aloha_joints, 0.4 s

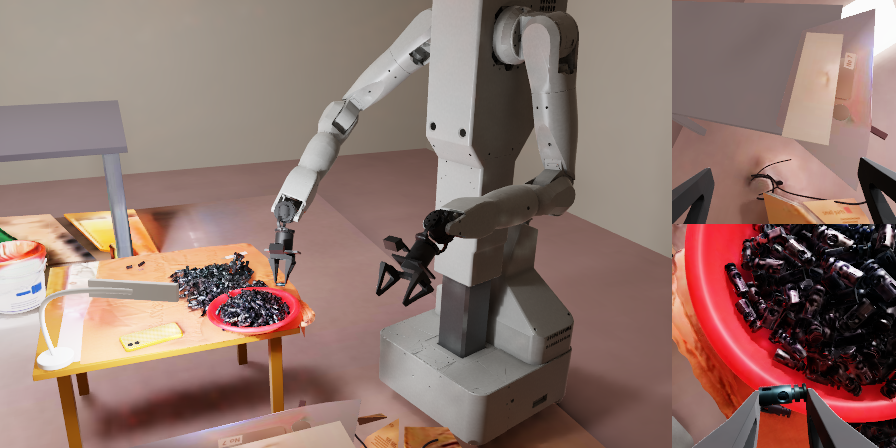R joints -30 -40 65 66 -35 -27 18, 584 -229 78, 33 33 -89, 72 -70 0, 28. L joints -7 8 1 -96 1 39 -1, 589 293 237, 77 9 -63, 1 -99 -13, 89. Torso joints -310. Base. Camera 1453 1257 885, -55 -76 -34, -81 59 0
[-0.114, 0.142, 0.009, -1.684, 0.015, 0.686, -0.017, 0.99, -0.523, -0.700, 1.129, 1.153, -0.607, -0.476, 0.322, 0.31, -0.310, 0.000, 0.000, 0.000]

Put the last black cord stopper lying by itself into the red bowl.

[-0.114, 0.142, 0.009, -1.684, 0.015, 0.686, -0.017, 0.99, -0.554, -0.580, 1.105, 1.067, -0.630, -0.534, 0.256, 0.19, -0.310, 0.000, 0.000, 0.000]
